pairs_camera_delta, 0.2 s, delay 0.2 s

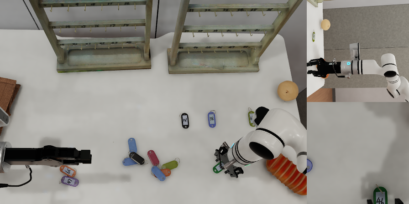R 201 179 836, -4 36 93, 57 78 -27, 36. L -130 104 552, 99 3 14, 14 -36 -92, 36. Camera 866, 4 -36 -93

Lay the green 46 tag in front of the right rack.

R: position x=-2 y=+6 z=+15 rotation rx=+0.0 ry=-0.2 rz=+0.1 grip=+1 | L: position x=+0 y=+0 z=+0 grip=+1
